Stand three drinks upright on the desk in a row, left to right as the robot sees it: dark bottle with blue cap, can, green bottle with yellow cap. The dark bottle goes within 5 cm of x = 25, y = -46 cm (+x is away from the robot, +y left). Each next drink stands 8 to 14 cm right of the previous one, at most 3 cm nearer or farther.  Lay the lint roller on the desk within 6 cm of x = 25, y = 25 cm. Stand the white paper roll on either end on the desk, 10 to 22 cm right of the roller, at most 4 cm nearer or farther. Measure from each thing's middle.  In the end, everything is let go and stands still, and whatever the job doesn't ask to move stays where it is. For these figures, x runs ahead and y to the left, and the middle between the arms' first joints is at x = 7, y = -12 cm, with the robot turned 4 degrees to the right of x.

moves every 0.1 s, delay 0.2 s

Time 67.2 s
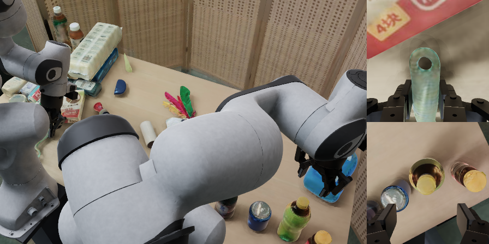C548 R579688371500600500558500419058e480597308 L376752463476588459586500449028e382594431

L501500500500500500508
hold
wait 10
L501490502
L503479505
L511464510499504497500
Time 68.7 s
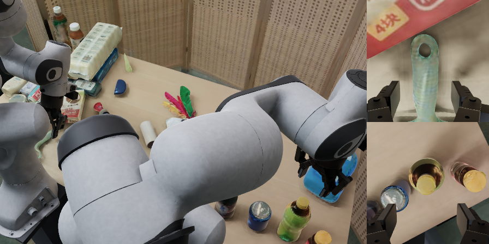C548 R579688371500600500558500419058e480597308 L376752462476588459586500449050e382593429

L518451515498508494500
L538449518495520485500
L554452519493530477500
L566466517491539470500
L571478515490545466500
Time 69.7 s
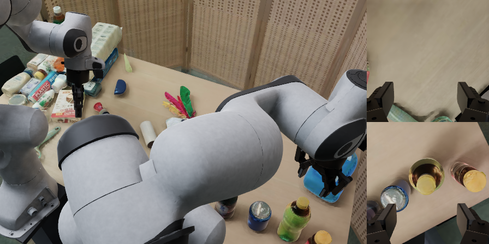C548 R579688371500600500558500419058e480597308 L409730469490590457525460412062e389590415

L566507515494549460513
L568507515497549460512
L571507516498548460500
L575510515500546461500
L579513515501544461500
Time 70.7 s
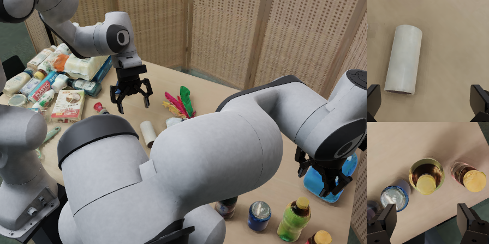C548 R579688371500600500558500419058e480597308 L460733471515585449408493461085e397597434

L509519507500501494500
L506511511501500495500
L505507512501499496500
L505506512501499496500
L505507511501499497500
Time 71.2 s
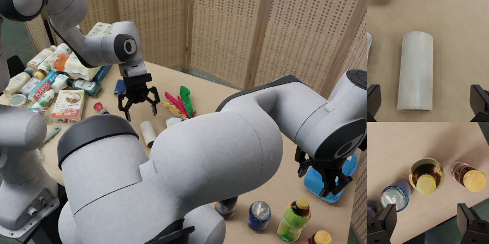C548 R579688371500600500558500419058e480597308 L463738469517584448406497465085e399600439

L503507510
L501506507
L500504505
L499502502
hold
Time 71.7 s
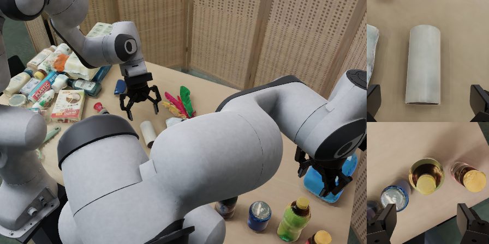C548 R579688371500600500558500419058e480597308 L465740471519584449407499464085e399601441

hold
hold
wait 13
L499500499
L502508494500501500483
L505516489500502500483
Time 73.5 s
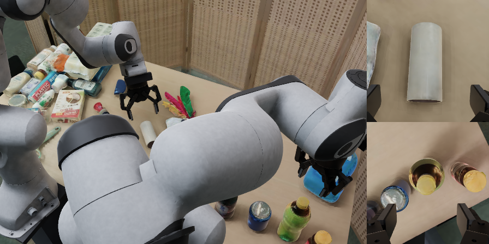C548 R579688371500600500558500419058e480598308 L465740472519584449407500464085e399601442

L507524485500502500487
L510530483
L510531485
L510530487
L509525491
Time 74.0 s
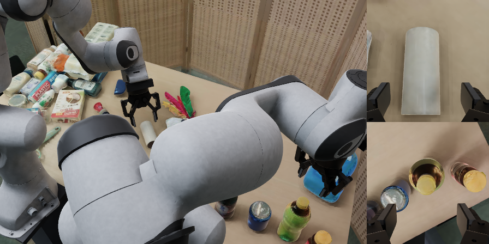C548 R579688371500600500558500419058e480598308 L466744467518584449406499466068e400602442

L508521495
L506515498
L506511500
L505508501
L505507502
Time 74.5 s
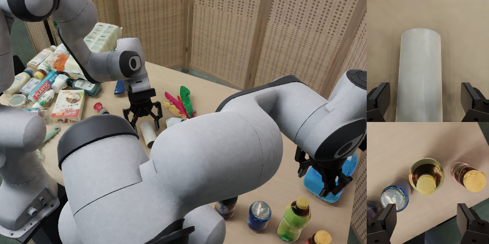C548 R579688371500600500558500419058e480598308 L467751463517584448406498466068e403605446

L505507502500501498460
L505507502500501498460
L505506501500501499460
L504504501499500499460
L504502502499500499460
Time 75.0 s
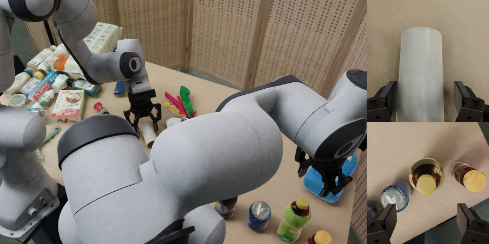C548 R579688371500600500558500419058e480598308 L467752463518584448406499467044e403605446

L503502502500500499460
L503502502500500499460
L502502502500500499460
L502502502
L502502502
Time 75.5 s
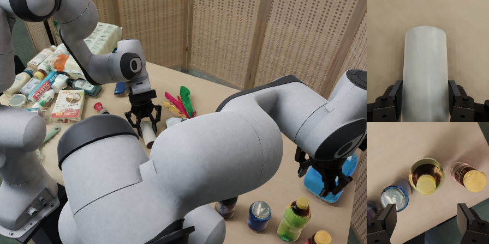C548 R579688371500600500558500419058e480598308 L468752463518584448406500467040e403605446

L502502502
L501502501
L501502501
L501502501
L501502501
L501502501
L501502501
L501502501
L501502501
L501502501
L501493501
L501484501
L500468501499498502490
L497454500499497505490
L484438495499489518490
L473428489499482530490
L457433481501476542490
L446442475504472550490
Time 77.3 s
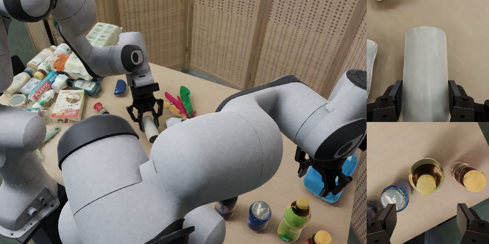C548 R579688371500600500558500419058e480598308 L469743464516583447408493462040e402602441

L437458471508469554490
L432470469512467557490
L429480469516466557490
L429485470519466558490
L428488471524467557490
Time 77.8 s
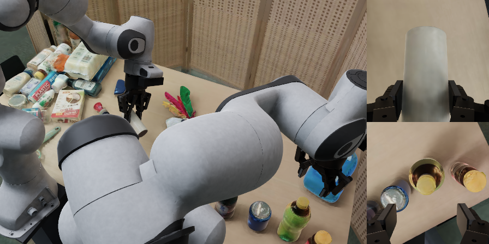C548 R579688371500600500558500419058e480598308 L452726453480584449452447431040e400594424

L428488472527468557490
L426489471531470557490
L423490469534471556490
L423497469534477550490
L423503469533481545490
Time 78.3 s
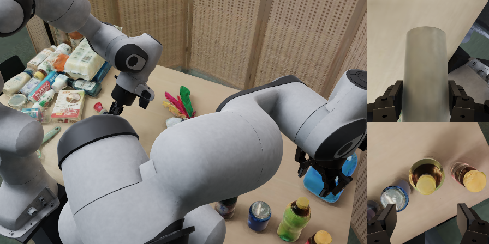C548 R579688371500600500558500419058e480598308 L430725441444569455521459411040e400593421

L437515477525488532490
L451524484517494521490
L469527494511498512490
L480527500508499508490
L487521504506500506490
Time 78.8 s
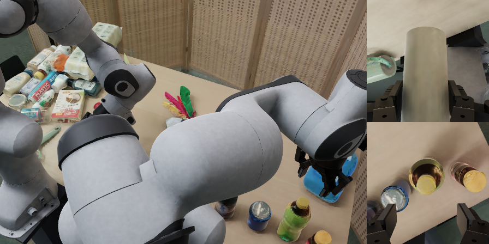C548 R579688371500600500558500419058e480598308 L411731431428556460545493411040e403594422

L489515506505500505490
L491510507505500504490
L492508508505500504490
L493506509505501504490
L493506509505501504490
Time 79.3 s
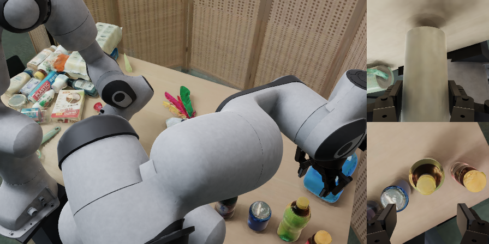C548 R579688371500600500558500419058e480598308 L410738430427555459546494411040e406597429

L493506509505501504490
L493506508505501504490
L493506508505501504490
L493505508506501504490
L493503509506501504490
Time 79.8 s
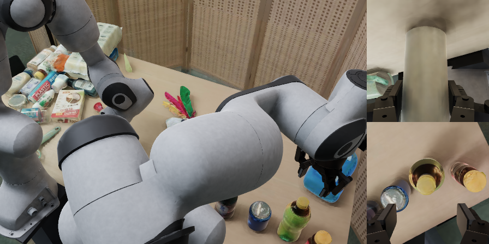C548 R579688371500600500558500419058e480598308 L410741430427555459546494411040e407598432

L492502509505501503490
L492502509505501503490
L492502509505501503490
L492502509505501503490
L492502509505501503490
L492502509505501503490
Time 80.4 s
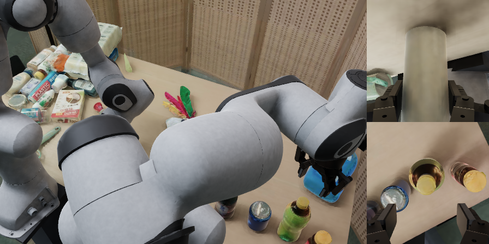C548 R579688371500600500558500419058e480598308 L410742430427555459546495411040e407599432

L493502509504501503490
L493502508504501503490
L493501508504501502490
L493501508504501502490
L495501506504501502524
L497500503504501502524
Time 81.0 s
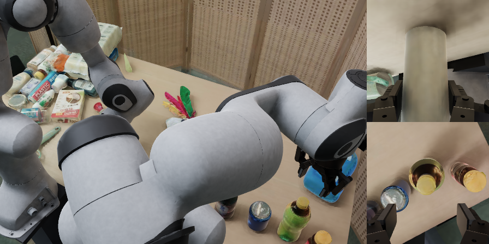C548 R579688371500600500558500419058e480598308 L410742430427555460546496411040e408599432

L499500501504501502524
L499499500503501503516
L498498500503501503507
L498497501503501503500
L498497502503500502500
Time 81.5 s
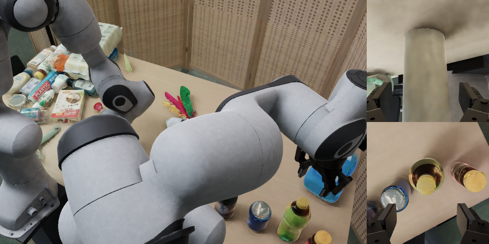C548 R579688371500600500558500419058e480598308 L410742429427555461545497411064e408599433

L498496503503500502500
L497496503503500502500
L497496503503500502500
L497496503
L497496502
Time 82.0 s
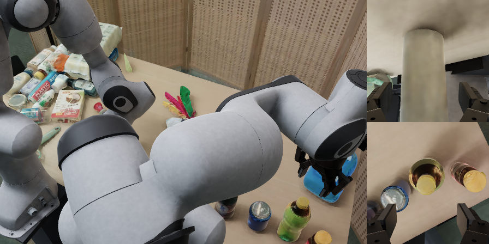C548 R579688371500600500558500419058e480598308 L410742429426555461546498411064e408599433

L498496502
L498496501
L498497501
L499497501
L499498501
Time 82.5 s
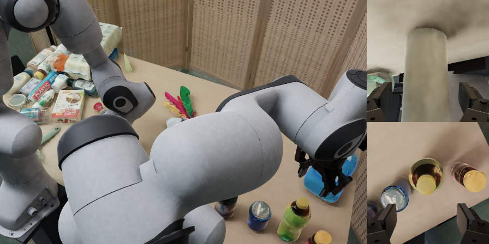C548 R579688371500600500558500419058e480598308 L410742430426555462546500411064e408599432

hold
hold
hold
hold
hold
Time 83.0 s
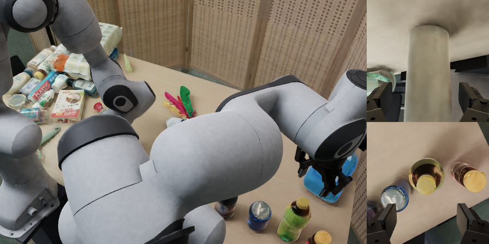C548 R579688371500600500558500419058e480598308 L410741430425555462545501411064e408598431

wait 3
L506490502
L512480506
L521464510
L530452512
L531451510
L529456507499500497500
L520471502498500497500
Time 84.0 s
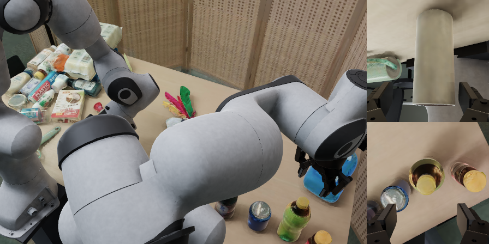C548 R579688371500600500558500419058e480598308 L413732434424554463545502411064e406596427

L513485498497499498500
L508494495497498499500
L506499494497498499500
L506500494497498499500
L506500494497498499500
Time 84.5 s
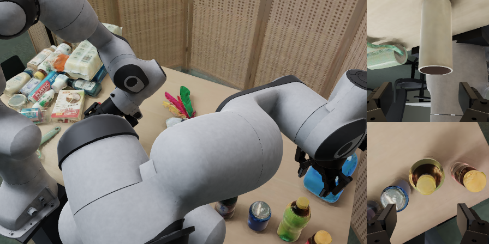C548 R579688371500600500558500419058e480598308 L418723436424555465543503410064e403594421

L506500495497498499500
L505500498
L503500500
L502501501
hold
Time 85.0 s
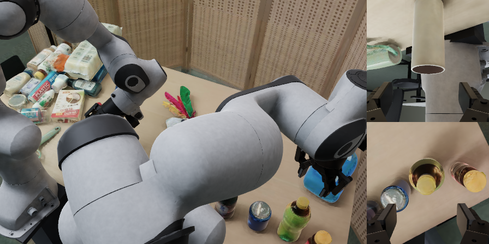C548 R579688371500600500558500419058e480598308 L419723435425555463545501411064e403594421

hold
hold
hold
hold
hold
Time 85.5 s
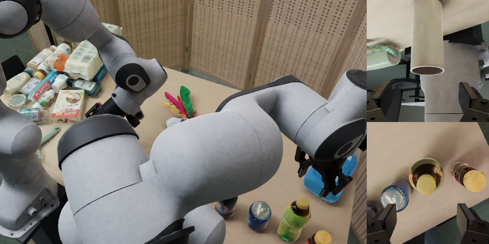C548 R579688371500600500558500419058e480598308 L419723435426555462546499411064e404594422

hold
hold
hold
hold
hold
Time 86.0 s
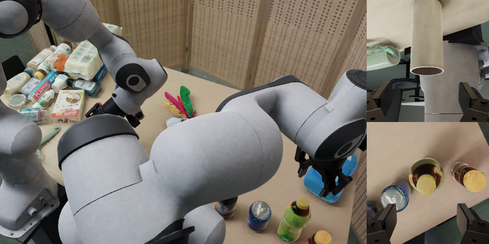C548 R579688371500600500558500419058e480598308 L419723435426555462545499411064e404594422

hold
hold
hold
hold
hold
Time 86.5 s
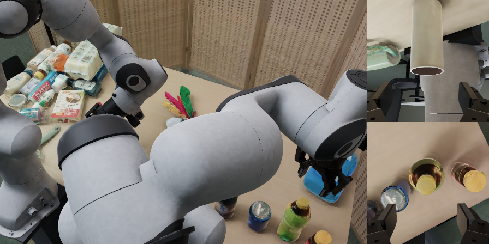C548 R579688371500600500558500419058e480598308 L419723435426555462545499411064e404594422

hold
hold
hold
hold
hold
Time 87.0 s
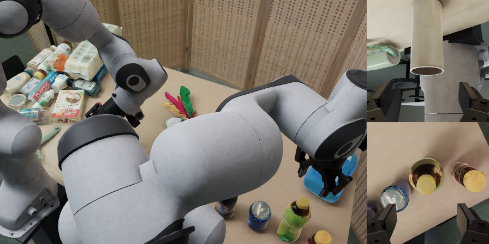C548 R579688371500600500558500419058e480598308 L419723435426555462545499411064e404594422

done
